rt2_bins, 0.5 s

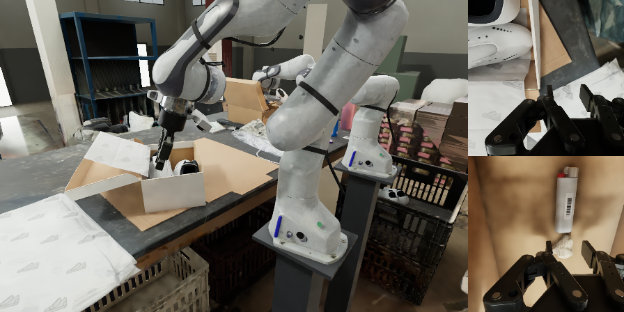R 762 -586 36, 12 16 -98, 12 98 17, 46. L 353 501 198, 20 28 -94, -80 59 0, 42. Camera -290 937 540, 58 -71 -39, -77 -64 1

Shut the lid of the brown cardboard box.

0 129 127 128 128 128 128 122 128 128 128 128 128 128 135
